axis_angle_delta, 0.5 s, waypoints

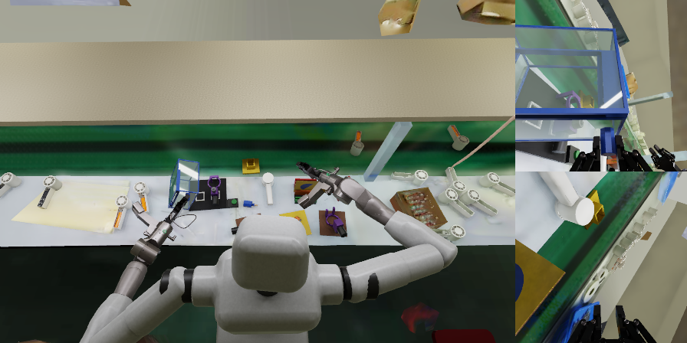R 510 -162 205, 71 51 -49, 16 55 82, 18. L 382 310 172, 89 -41 -17, 2 -35 94, 18. Camera -139 25 1234, 52 -1 -85, -1 -100 0

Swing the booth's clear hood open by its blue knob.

right position: 0.0 0.0 0.0; rotation: 0.24 -0.90 -0.37 0.1; gripper: 1.8
left position: -0.2 4.7 -0.1; rotation: -1.00 -0.07 0.07 13.9; gripper: 1.1
